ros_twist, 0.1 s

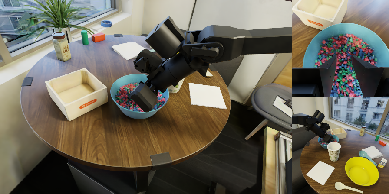R 608 172 66, 61 5 -79, 9 -100 1, 31. Camera 425 509 397, 32 -67 -67, -86 -51 10

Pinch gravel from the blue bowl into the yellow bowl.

twist: {linear: {x: 0.002, y: -0.011, z: -0.013}, angular: {x: 0.00, y: 0.04, z: -0.02}}
gripper: {position: 0.031}
